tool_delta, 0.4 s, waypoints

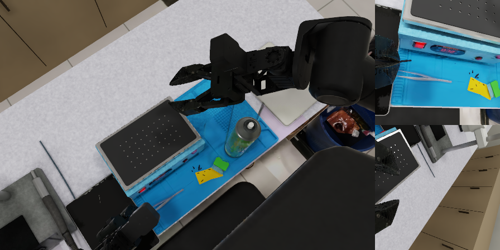R -33 649 267, -81 58 5, 6 0 100, 43. L -132 867 19, 14 90 41, 68 21 -70, 1. Camera 939, 0 96 29, 100 0 0

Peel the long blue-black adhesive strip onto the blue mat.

R500500500500500500501 L585517568508493505499
